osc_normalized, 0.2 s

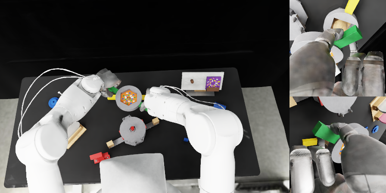R 505 -64 154, -22 31 -93, -76 55 36, 21, tips -53 -77 196, -50 -107 196, -30 -76 98, -10 -80 91, 9 -86 81. L 608 76 155, 9 0 -100, 88 -47 7, 20, tips -44 81 191, -44 110 192, -25 80 97, -5 82 92, 13 87 82. Camera 69 -34 1240, 41 -3 -91, -10 -99 -2

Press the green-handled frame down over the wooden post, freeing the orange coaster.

[0.069, -0.014, -0.029, 0.002, -0.002, 0.087, 1.00, 0.000, 0.000, 0.000, 0.000, 0.000, 0.000, 0.000, 0.000, 0.000, 0.000, 0.000, 0.000, 0.000, 0.000, 0.000, 0.023, 0.023, -0.026, -0.003, 0.000, 0.082, 1.00, 0.000, 0.000, 0.000, 0.000, 0.000, 0.000, 0.000, 0.000, 0.000, 0.000, 0.000, 0.000, 0.000, 0.000, 0.000]
